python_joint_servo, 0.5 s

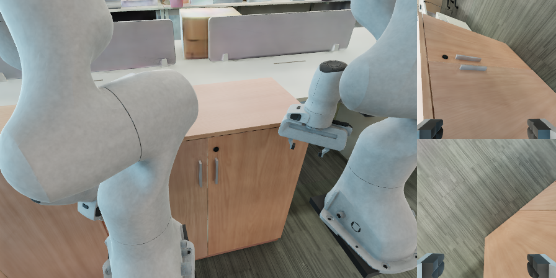R joints -21 26 -2 -153 -125 183 6, 255 -274 412, -1 3 -100, 62 78 2, 77. L joints 32 31 -1 -159 -110 128 -35, 266 292 388, 53 -55 -65, -49 43 -76, 76. Camera -304 201 941, 78 -20 -59, -24 -97 0
right.servo_j([-0.364, 0.457, -0.032, -2.677, -2.188, 3.188, 0.112])
right.gripper.move(0.077)
left.servo_j([0.566, 0.544, -0.010, -2.780, -1.923, 2.233, -0.606])
left.gripper.move(0.076)

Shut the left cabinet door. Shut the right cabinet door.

right.servo_j([0.251, 0.302, -0.608, -2.790, -2.004, 3.359, -0.003])
right.gripper.move(0.078)
left.servo_j([0.548, 0.268, -0.025, -2.912, -1.866, 2.295, -0.774])
left.gripper.move(0.078)
